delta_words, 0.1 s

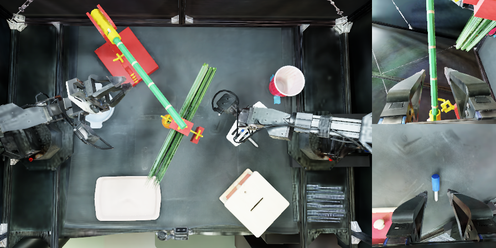R 217 939 43, 8 99 -8, 69 0 72, 34. L -131 662 139, 95 -15 27, 20 97 -15, 33. Camera 1005, 2 100 6, 100 -2 0

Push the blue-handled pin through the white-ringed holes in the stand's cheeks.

R right 1 down 20 near 2 ccw 1 open 1 L right 0 tipaway 0 close 1
